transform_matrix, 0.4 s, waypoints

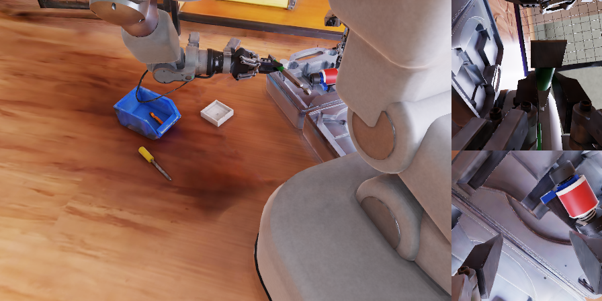R 363 -189 223, 18 -1 -98, 70 -70 14, 60. L 342 34 273, -36 -93 -11, -19 -4 98, 14. Camera -350 484 867, 60 -26 -75, -40 -92 0
right matrix: 0.692 0.698 0.184 0.363 0.712 -0.702 -0.011 -0.189 0.122 0.139 -0.983 0.223; gripper: 0.060
left matrix: 0.912 -0.189 -0.364 0.342 -0.378 -0.039 -0.925 0.034 0.161 0.981 -0.107 0.273; gripper: 0.014

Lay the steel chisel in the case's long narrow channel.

right matrix: 0.818 0.470 0.333 0.335 0.468 -0.879 0.090 -0.157 0.335 0.082 -0.939 0.252; gripper: 0.059
left matrix: 0.914 -0.178 -0.364 0.368 -0.376 -0.036 -0.926 -0.037 0.151 0.983 -0.100 0.255; gripper: 0.000
